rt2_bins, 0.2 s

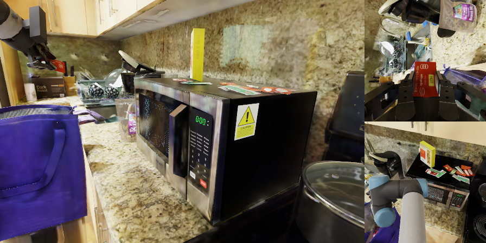R 518 325 343, 65 56 -51, -20 -53 -83, 31. Camera 323 -449 349, 70 66 -28, 69 -72 3

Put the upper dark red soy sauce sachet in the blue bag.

0 124 142 116 117 169 104 255
